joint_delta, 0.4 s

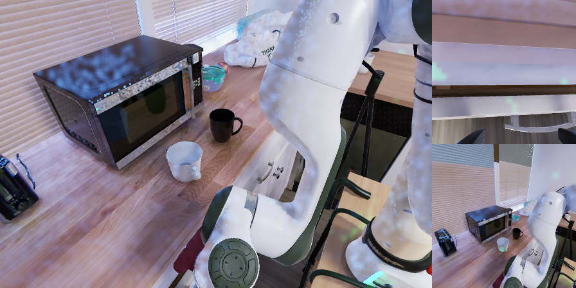R joints 3 19 37 -145 -74 145 153, 346 267 -88, 30 -21 -93, -6 -98 20, 84. Camera 182 472 569, 42 -63 -65, -83 -55 0

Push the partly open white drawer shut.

R501550476545477514493501
